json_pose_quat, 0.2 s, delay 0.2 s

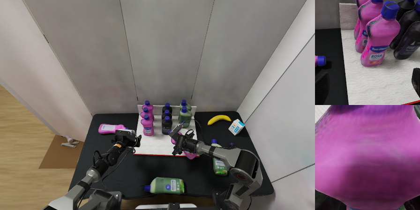R 278 -108 139, 38 -18 -91, 58 -72 38, 65. L 299 194 218, 79 -32 -53, -25 -95 19, 99. Camera -115 41 975, 65 0 -76, -2 -100 -2
{"right": {"position": [0.278, -0.108, 0.139], "rotation": [0.153, 0.916, 0.340, 0.151], "gripper": 0.065}, "left": {"position": [0.299, 0.194, 0.218], "rotation": [0.146, 0.872, -0.067, 0.463], "gripper": 0.099}}

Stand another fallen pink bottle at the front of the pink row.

{"right": {"position": [0.317, 0.037, 0.164], "rotation": [0.079, 0.917, 0.170, 0.351], "gripper": 0.024}, "left": {"position": [0.249, 0.287, 0.283], "rotation": [0.036, 0.901, -0.016, 0.431], "gripper": 0.100}}
